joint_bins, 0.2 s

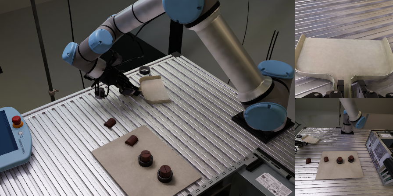R joints 31 -50 86 -84 -114 -26, 275 -417 25, -67 31 -67, 41 91 1, 19. Camera 931 535 891, -47 -63 -62, -80 60 0

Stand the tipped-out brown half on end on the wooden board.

129 123 126 135 128 128 67
